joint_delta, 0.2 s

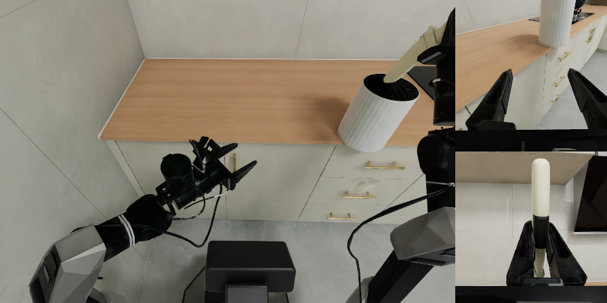R joints -11 107 -135 -13 3 1, 387 -400 611, 75 -8 65, -9 -100 -1, 16. L joints -46 95 -75 -20 -6 -1, 299 -12 332, 61 -79 0, -79 -61 0, 69. Camera -64 20 753, 66 1 -75, 0 -100 -1

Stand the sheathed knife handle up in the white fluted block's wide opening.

R505507517517497494484 L500500500500500500501
